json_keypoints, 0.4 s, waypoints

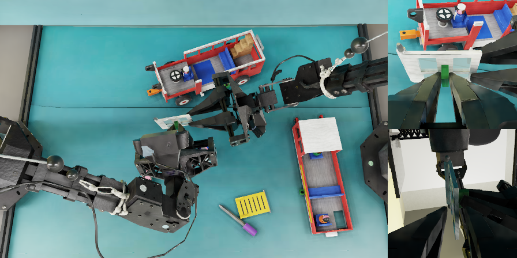R 79 16 128, -23 96 -17, -97 -23 3, 16. L 58 50 134, 88 1 -47, 10 -98 17, 6. Camera -149 8 809, 29 1 -96, 0 -100 -1
{"right": {"points": [106.7, -99.4, 149.0, 96.8, 19.7, 128.0, 62.2, 11.6, 129.0]}, "left": {"points": [-48.0, 48.8, 189.8, 59.4, 37.4, 136.0, 56.7, 63.1, 131.5]}}

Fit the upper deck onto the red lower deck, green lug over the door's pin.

{"right": {"points": [110.8, -137.5, 183.3, 100.6, -18.3, 162.9, 65.0, -26.9, 163.4]}, "left": {"points": [-48.0, 48.8, 189.8, 59.1, 40.4, 135.5, 57.0, 60.0, 132.0]}}
